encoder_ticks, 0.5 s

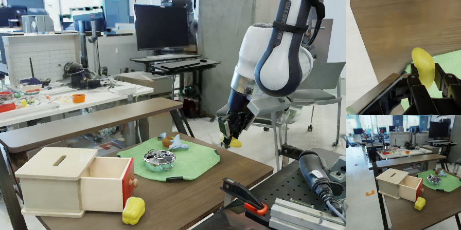R joints -13 31 -2 -140 -28 187 19, 515 -84 98, 25 -2 -97, 10 100 0, 27. Camera -2 617 448, 71 -64 -30, -67 -74 0
1895,2395,2029,458,1728,4175,2266,27

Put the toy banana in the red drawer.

1874,2367,2049,439,1727,4149,2267,0
